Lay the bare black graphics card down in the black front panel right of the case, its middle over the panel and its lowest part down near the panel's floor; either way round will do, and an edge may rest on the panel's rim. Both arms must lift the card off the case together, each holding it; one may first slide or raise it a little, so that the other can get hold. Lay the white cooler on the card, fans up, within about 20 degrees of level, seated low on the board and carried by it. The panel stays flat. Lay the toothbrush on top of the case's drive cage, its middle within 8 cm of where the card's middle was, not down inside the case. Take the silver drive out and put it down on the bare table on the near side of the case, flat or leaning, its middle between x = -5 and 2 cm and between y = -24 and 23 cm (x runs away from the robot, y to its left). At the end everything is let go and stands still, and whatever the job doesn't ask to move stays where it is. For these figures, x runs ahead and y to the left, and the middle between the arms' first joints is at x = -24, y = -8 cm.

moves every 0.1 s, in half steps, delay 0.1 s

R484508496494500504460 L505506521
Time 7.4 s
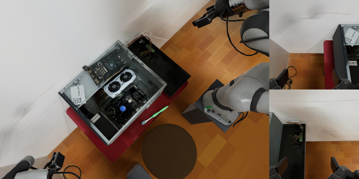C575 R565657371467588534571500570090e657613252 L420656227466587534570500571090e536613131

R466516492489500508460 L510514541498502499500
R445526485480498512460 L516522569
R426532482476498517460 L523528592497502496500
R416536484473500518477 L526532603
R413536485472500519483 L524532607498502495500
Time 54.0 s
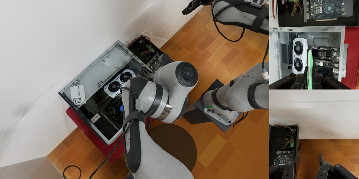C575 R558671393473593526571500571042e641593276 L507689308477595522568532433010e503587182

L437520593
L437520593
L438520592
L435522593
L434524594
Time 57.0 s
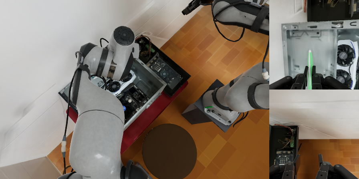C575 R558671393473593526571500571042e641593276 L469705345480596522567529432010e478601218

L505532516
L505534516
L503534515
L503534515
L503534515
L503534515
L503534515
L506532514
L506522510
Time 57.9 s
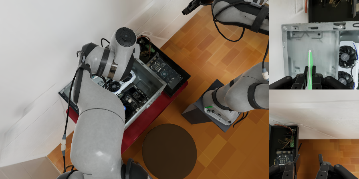C575 R558671393473593526571500571042e641593276 L469707346479595523567531432010e478602219

L501510507
L497496505
L495496504
L495496504
L497496505
L497496505
L497496505
L498496504
L498496504
L498498504
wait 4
R486504484498500499460 L499498502500498500535
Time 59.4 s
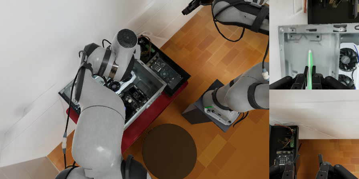C575 R558671393473593526571500571042e641593276 L470709347478595523567532433010e478603221

R471506469497500496460 L499496502500498500535
R452512449496500495460 L502492501498500499535
R440514433494502495476 L504488497498500499524
R439516426494504495493 L505486496497500501511
R438516423492504494500 L505474487498498499500
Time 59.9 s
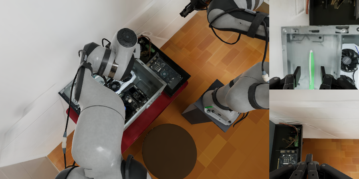C575 R552673387474593525569500572001e640593277 L469708348478595524567532433045e478603221

R439516422490506493500 L506462479
R442514424490506493500 L506454470499496497500
R441516423489506495500 L498448452502490492500
R438518423489504495500 L487446433506482488500
R439520426489504495500 L476450418509480487500
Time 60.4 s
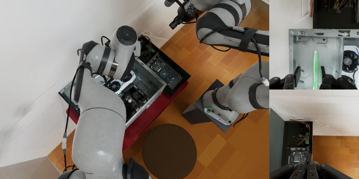C575 R540675374478595523569499572000e639592276 L469703348479594526569533436045e479601219

R437520425488504492500 L468458409512478486500
R437520425488506492500 L467466407513476484500
R436516427488506492500 L469472408513476484500
R434514426488506492500 L468478409515476483500
R434514423490506493500 L465482410515476483500
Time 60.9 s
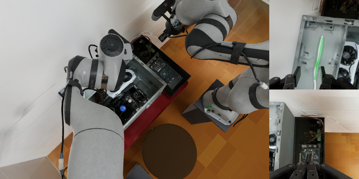C575 R529679360481596520569499572000e636591278 L463696339483593531580531449045e481595208

R434514426490504493500 L463486414514478485500
R436516423489504495500 L457490413514478487500
R437518421489504495500 L453492416515478488500
R441518423491506495500 L452494417515480488500
R440518420491506495500 L449494416515480488500
